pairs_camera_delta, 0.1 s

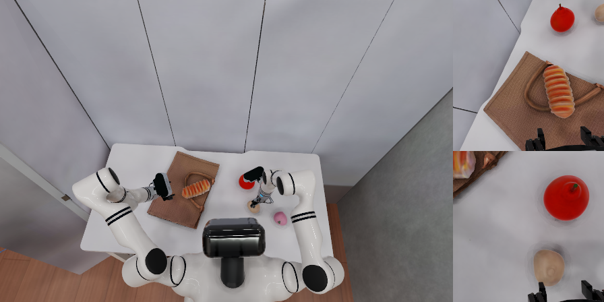R 157 250 1314, -6 47 88, 87 -41 28, 54. L -261 176 1256, 30 2 95, 34 93 -13, 54. Camera 1351, 2 -52 -85

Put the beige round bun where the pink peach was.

R: position x=-7 y=-2 z=+3 rotation rx=-0.1 ry=+0.0 rz=-0.2 grip=+1 | L: position x=+0 y=+0 z=+0 grip=+1
